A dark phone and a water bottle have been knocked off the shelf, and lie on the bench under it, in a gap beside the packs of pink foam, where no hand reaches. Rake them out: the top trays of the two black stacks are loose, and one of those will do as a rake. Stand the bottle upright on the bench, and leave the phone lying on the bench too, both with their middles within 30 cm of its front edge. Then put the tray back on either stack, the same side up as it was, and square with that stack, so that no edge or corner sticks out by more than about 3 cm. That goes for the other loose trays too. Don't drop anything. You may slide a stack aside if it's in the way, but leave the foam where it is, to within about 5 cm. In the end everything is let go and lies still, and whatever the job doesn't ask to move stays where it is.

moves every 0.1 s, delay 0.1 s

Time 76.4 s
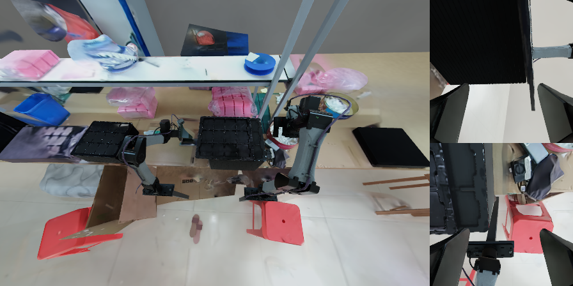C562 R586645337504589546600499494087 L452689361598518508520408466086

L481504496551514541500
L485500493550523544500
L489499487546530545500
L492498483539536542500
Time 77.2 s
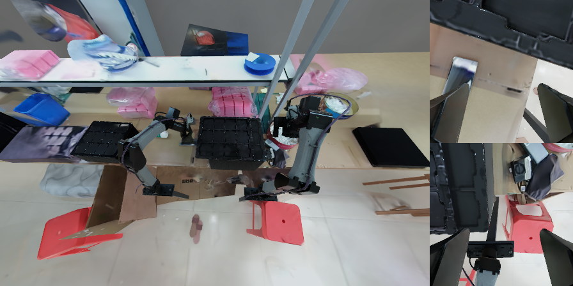C562 R586645337504589546600499494087 L456686364569572504515491401086

L516502490508520521500
L527499489503510513500
L534496491500503508500
L538496491498500505500
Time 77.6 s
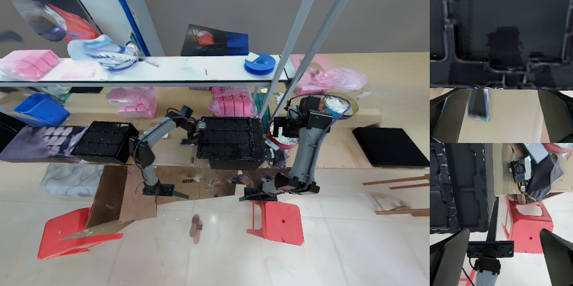C562 R586645337504589546600499494087 L467687363558581499497501400086

L539497491497498504500
L536497491497499503500
L534495492498500503500
L518495494498500503500
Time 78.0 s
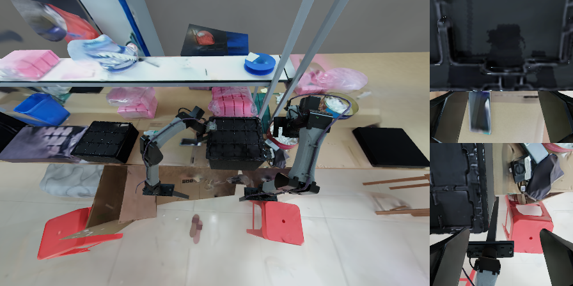C562 R586645337504589546600499494087 L482688362558581498495501400086

L505496494497499503500
L479499497498500500500
L457502500499501499500
L432504502494491500500
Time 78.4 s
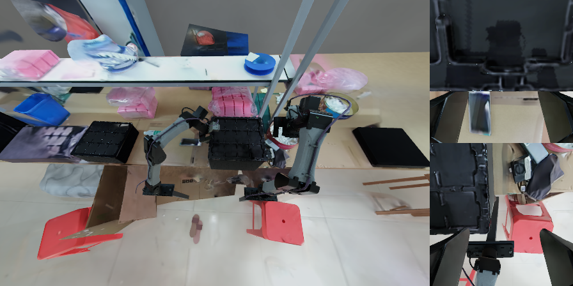C562 R586645337504589546600499494087 L480693360554584495495497400086

L417491511493480499500
L414478520491465499500
L417477520487456500500
L419483519483450500500
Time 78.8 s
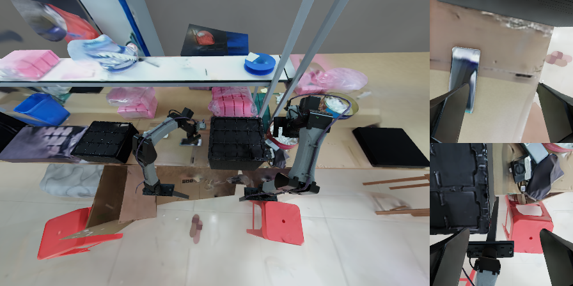C562 R586645337504589546600499494087 L453695366552585502525487404086

L418491517480447501500
L416495516479444501500
L416495516479443501500
L417500516478442500500
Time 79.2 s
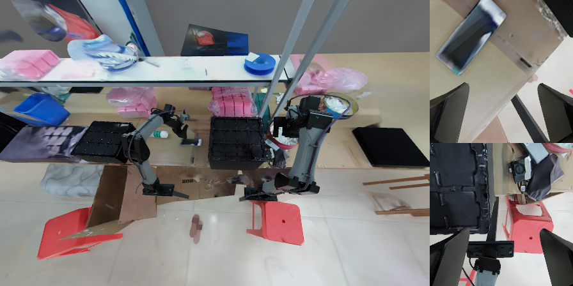C562 R586645337504589546600499494087 L427695375548586515571471436086

L418505516477441499500
L420511518477440498500
L422514521477439498500
L425515521479439497500
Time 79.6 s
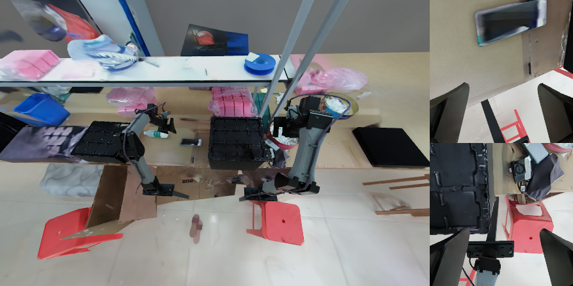C562 R586645337504589546600499494087 L401700382539589524592462493086

L427515522480439496500
L431516520482441495500
L433517521484443495500
L439518519486446495500
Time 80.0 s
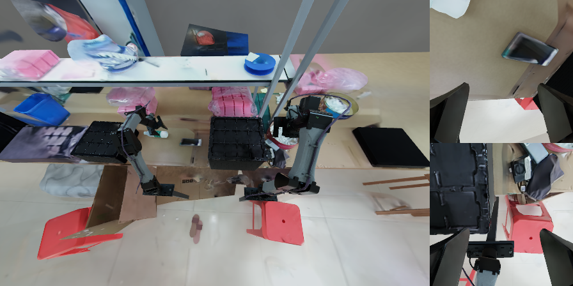C562 R586645337504589546600499494087 L379708390528592527576461552086

L443517519487449496500
L446517517488451496500
L448517516488452496500
L448518514490457496500
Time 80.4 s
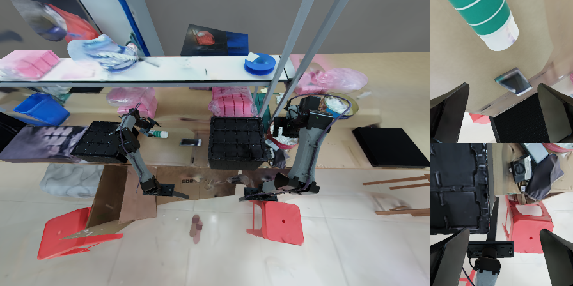C562 R586645337504589546600499494087 L364716396520594528541466584086

L448518513491462497500
L462511506493474498500
L477504499494484499500
L489497493495491500500
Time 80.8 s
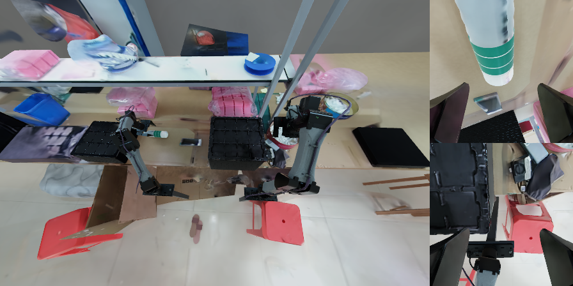C562 R586645337504589546600499494087 L353722401514595529514469594086

L493494493496495501500
L493494493496496501500
L494494492496497501500
L495494493497498501500
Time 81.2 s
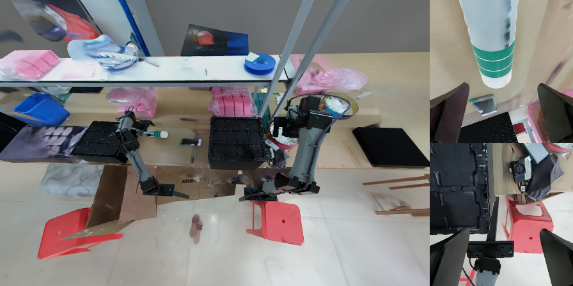C562 R586645337504589546600499494087 L352721402513595530511469594086

L496497492497499500500
L497498492497499499500
L498497495
L499498498
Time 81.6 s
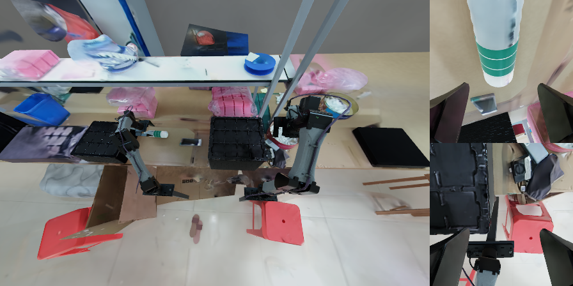C562 R586645337504589546600499494087 L351721400512595527510472595086

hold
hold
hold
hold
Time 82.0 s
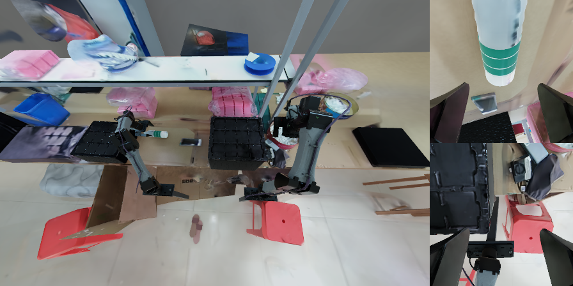C562 R586645337504589546600499494087 L351721399513596526510472596086

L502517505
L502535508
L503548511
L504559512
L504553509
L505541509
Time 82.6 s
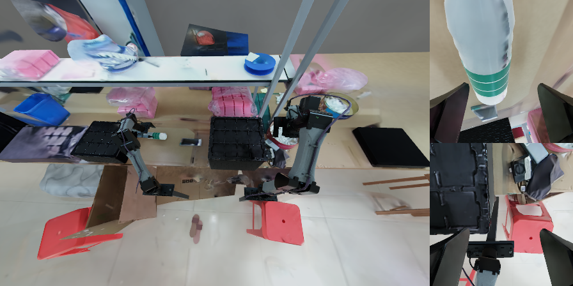C562 R586645337504589546600499494087 L350732400513596524509475596086

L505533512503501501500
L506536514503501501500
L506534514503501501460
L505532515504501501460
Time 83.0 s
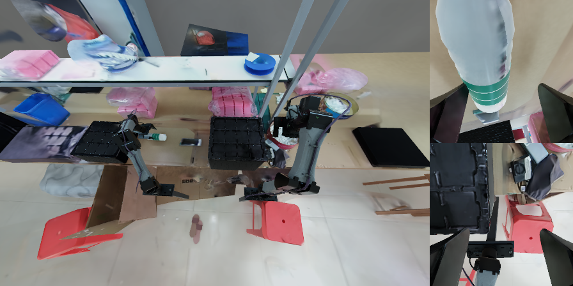C562 R586645337504589546600499494087 L350733399513597521508478597072

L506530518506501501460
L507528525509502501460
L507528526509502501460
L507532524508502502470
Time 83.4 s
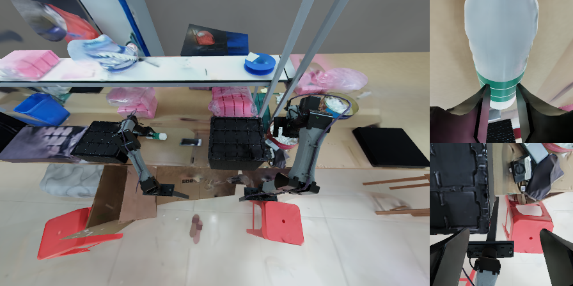C562 R586645337504589546600499494087 L350731400515596524507474596005

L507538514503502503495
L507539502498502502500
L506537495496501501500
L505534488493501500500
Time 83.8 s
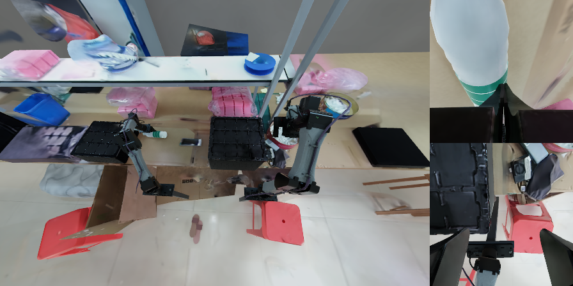C562 R586645337504589546600499494087 L350733409511593535510464593000

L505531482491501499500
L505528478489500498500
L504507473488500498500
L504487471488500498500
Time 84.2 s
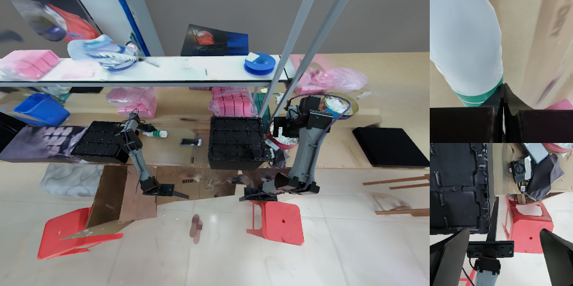C562 R586645337504589546600499494087 L350734411510592538510461592000

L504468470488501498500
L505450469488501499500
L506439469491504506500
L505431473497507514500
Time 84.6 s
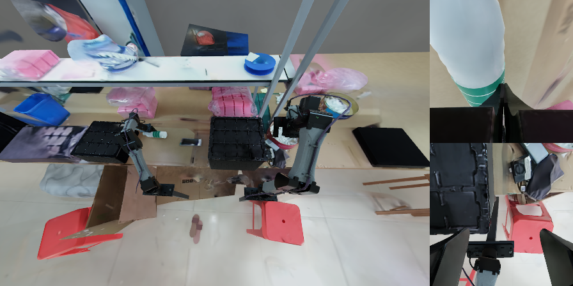C562 R586645337504589546600499494087 L351732406510595528510471595000

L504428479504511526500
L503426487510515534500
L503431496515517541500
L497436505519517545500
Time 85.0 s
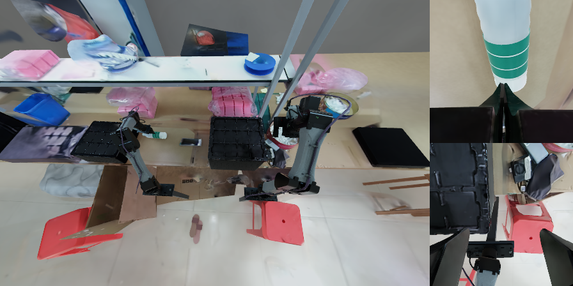C562 R586645337504589546600499494087 L356721394492597522527481594000

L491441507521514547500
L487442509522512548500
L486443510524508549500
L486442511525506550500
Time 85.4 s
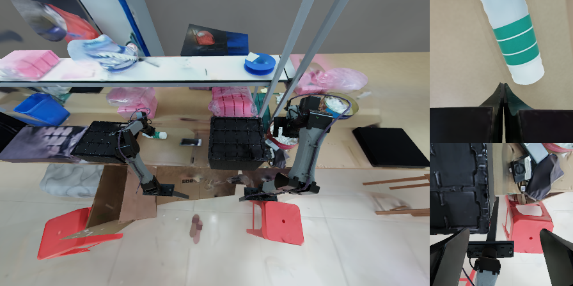C562 R586645337504589546600499494087 L358718387459585532549491587000

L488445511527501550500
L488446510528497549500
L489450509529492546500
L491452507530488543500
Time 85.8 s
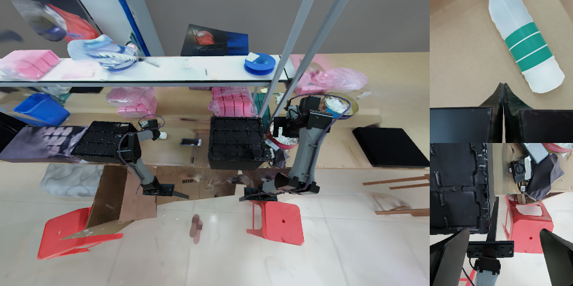C562 R586645337504589546600499494087 L359719383430557543556508582000

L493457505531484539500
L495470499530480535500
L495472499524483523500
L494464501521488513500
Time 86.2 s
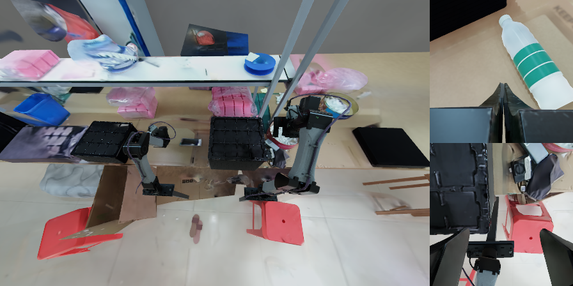C562 R586645337504589546600499494087 L359721381412522541545515588000

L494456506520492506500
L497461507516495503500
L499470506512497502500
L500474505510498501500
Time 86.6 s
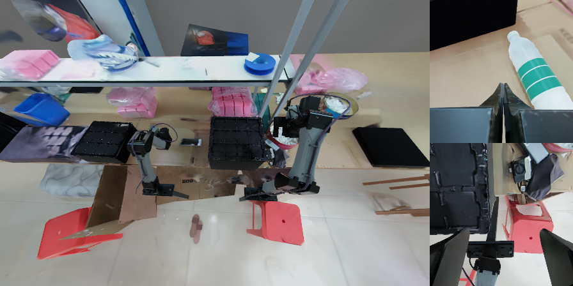C562 R586645337504589546600499494087 L358716381408513537539509592000

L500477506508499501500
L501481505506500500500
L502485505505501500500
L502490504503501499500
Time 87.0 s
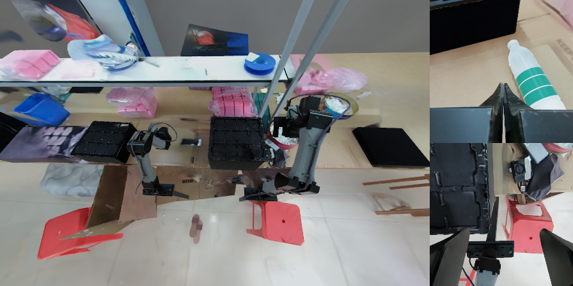C562 R586645337504589546600499494087 L357711382407510537537503593000

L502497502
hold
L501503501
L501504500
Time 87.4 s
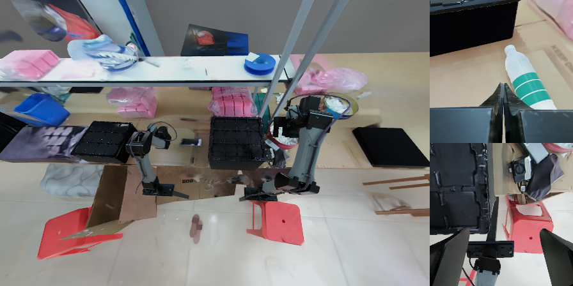C562 R586645337504589546600499494087 L358709382408509537537501593000

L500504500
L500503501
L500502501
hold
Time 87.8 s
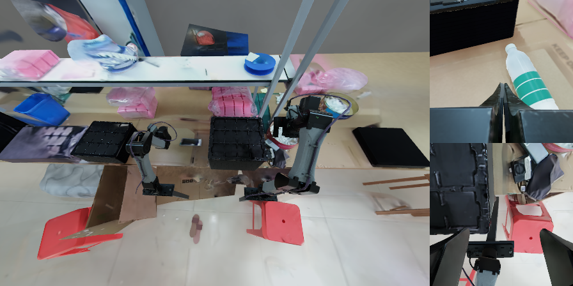C562 R586645337504589546600499494087 L358710382408510537537503593000

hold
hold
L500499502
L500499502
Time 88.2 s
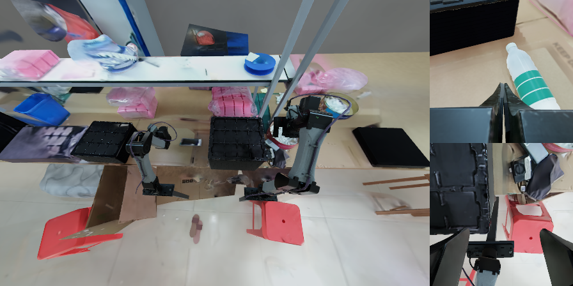C562 R586645337504589546600499494087 L358710382408510537537503593000

L496501509495508489526
L492502517489514477526
L490503521486516465540
L487511519483513458523
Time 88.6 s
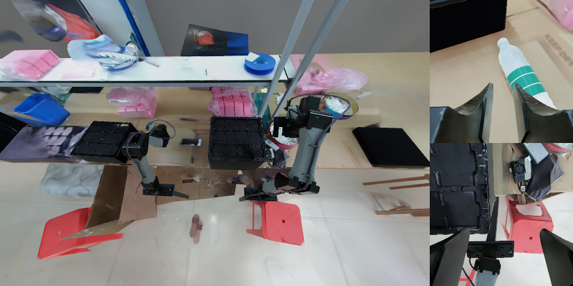C562 R586645337504589546600499494087 L356706388415524546547499588033

L493531510478510453533
L501546502475508450520
L506551496475503448525
L508556493475499446514
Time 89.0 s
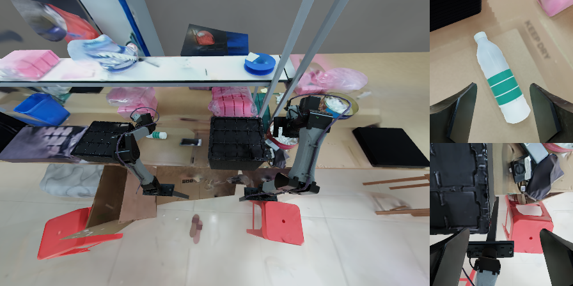C562 R586645337504589546600499494087 L350703398437560549550484585071

L510560489475495447516
L511557486476492448507
L512550485479489452505
L513544486480487454500
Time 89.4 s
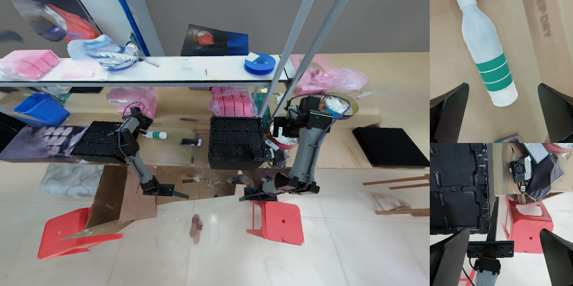C562 R586645337504589546600499494087 L348713401470588536535476590087

L513540486481485456500
L512539487481485456500
L513534482484489467500
L515529477485493477500
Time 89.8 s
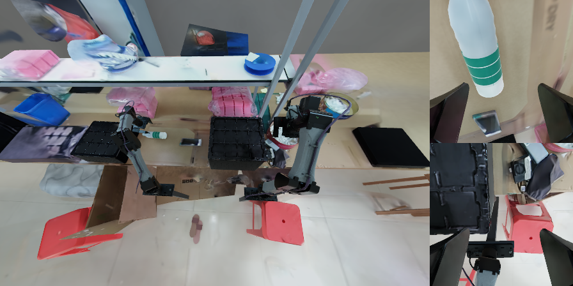C562 R586645337504589546600499494087 L346718405498596528514473595087

L517523475487497485500
L512519484491498490500
L507520489493499493500
L505520490494499494500
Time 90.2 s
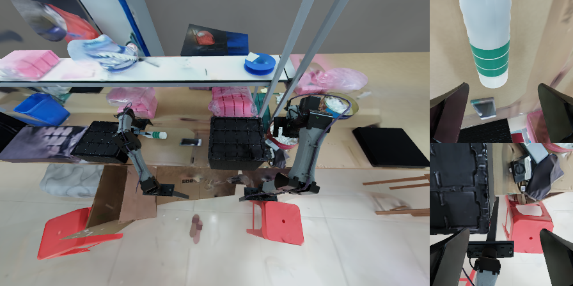C562 R586645337504589546600499494087 L349719401507597521509478597087

L504519492495500496500
L502514494496500497500
L500508496
L499504497
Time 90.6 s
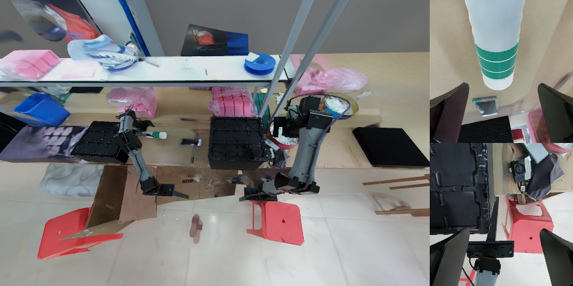C562 R586645337504589546600499494087 L351724399511598517508482598087

L498500499
L497497501
L497497501
L498497501
L498497501
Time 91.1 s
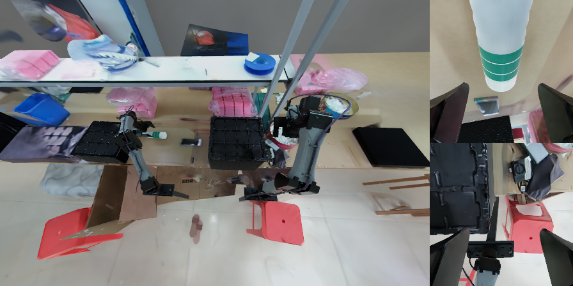C562 R586645337504589546600499494087 L351724399511598516508483598087

L499498501
L499498501
L499498501
L499498501
L499498501
L501516504
L502534506
L503548508
L505558508500501500500
L506555508
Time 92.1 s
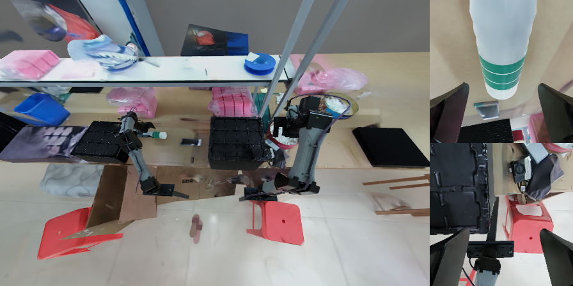C562 R586645337504589546600499494087 L350732399511598516508483598087

L506548507
L505531506
L505520506
L505514504501501501460
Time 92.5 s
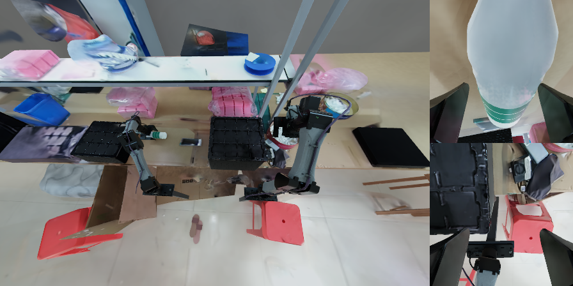C562 R586645337504589546600499494087 L350740400511598516507483598087

L506514502500501500460
L506514502500501500460
L506514500499501500460
L506514500499501500460
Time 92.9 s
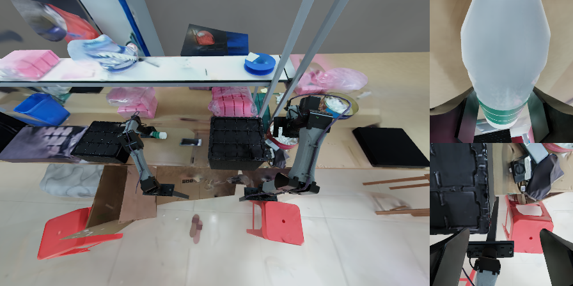C562 R586645337504589546600499494087 L350740401511598517507482598056

L506513500499501500460
L506513500499501500460
L506513500
L506513500
L506504500
L506495500
L505478499
L505461498
L504443499
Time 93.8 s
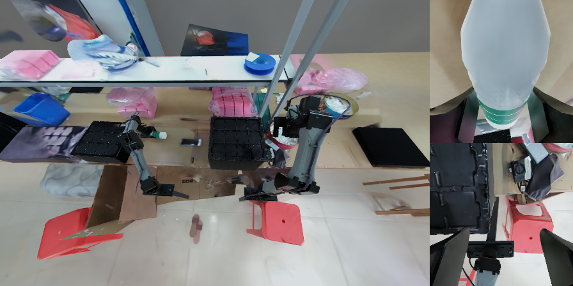C562 R586645337504589546600499494087 L350740401511598517508482598056

L503426498
L502432501
L502449500
L505468494
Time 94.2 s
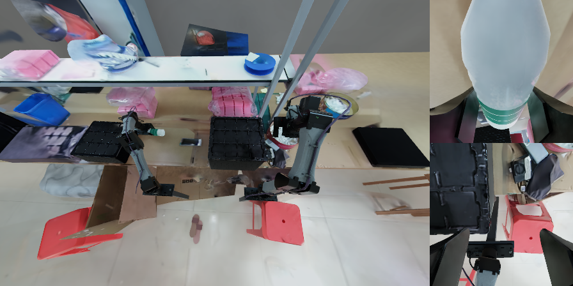C562 R586645337504589546600499494087 L349729402509598517508482598056

L505472494
L503472498
L502472500
L501474502503500500490
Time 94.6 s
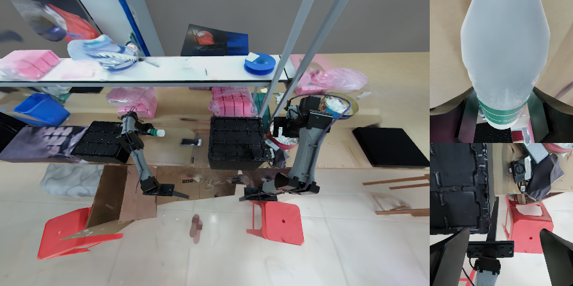C562 R586645337504589546600499494087 L350728400511598514508486599056

L501476503503500501490
L500478504504500501490
L500483504504500501490
L501485503503500501490
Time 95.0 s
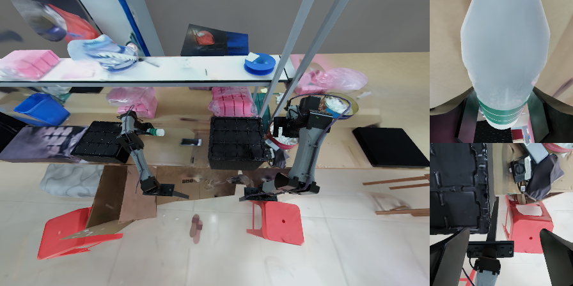C562 R586645337504589546600499494087 L350725400511598514508485599056

L501487503
L501491502
L502497501
L502503499
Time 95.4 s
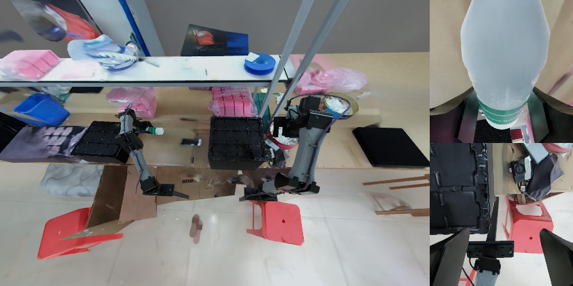C562 R586645337504589546600499494087 L350721401509598517508482598056

L502505499
L502505499
L500503500
L500503500
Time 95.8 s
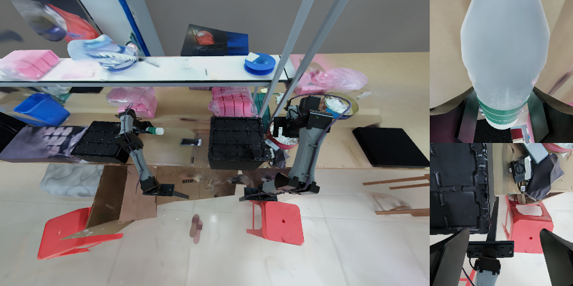C562 R586645337504589546600499494087 L351721400510598516508483598056

L500503500
L500503501
L500502501
hold
hold
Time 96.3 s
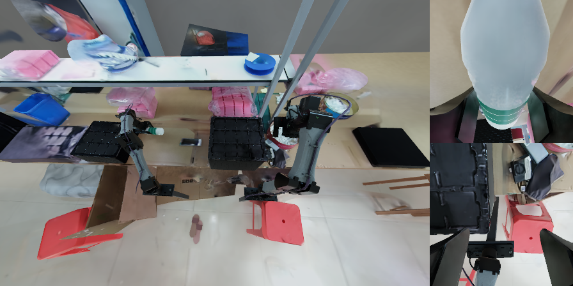C562 R586645337504589546600499494087 L351722400510598515508484598056

L499500502
L499500502
L499500502
L490492509508506516490
L481483515515512533490
L482472511516515542490
